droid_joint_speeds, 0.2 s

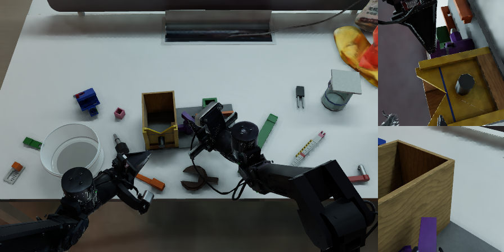R joints 27 122 63 47 -20 -4, 471 16 80, 64 74 -22, 75 -66 -2, 12. L joints -19 85 19 53 21 103, 339 128 117, 75 -63 -22, -9 23 -97, 25. Camera -4 -5 852, 51 4 -86, 6 -100 0

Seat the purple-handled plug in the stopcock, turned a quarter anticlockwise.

[-0.14, 0.06, 0.15, -0.15, -0.47, -0.13, 1.00, 0.00, 0.00, 0.00, 0.00, 0.00, 0.00, 0.71]
